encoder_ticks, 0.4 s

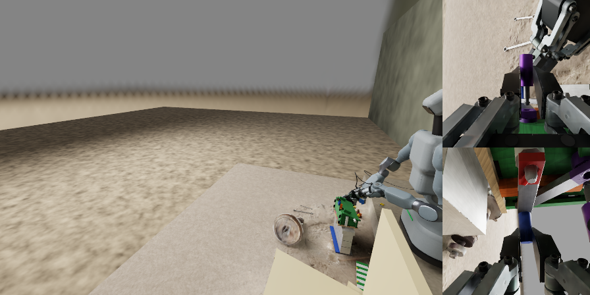R joints -38 60 -48 38 -55 19 62, 489 -111 242, 64 77 -2, 3 0 100, 12. L joints 62 -82 16 -93 59 28 25, 443 -124 291, 68 -41 -61, -70 -10 -71, 12. Camera 602 1836 1219, 44 -86 -28, -89 -45 0
1617,2735,1502,2475,1427,2265,2752,12,2756,1118,2227,992,2719,2371,2338,12

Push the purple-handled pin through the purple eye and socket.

1617,2735,1502,2475,1427,2265,2752,0,2761,1124,2229,981,2723,2382,2340,0
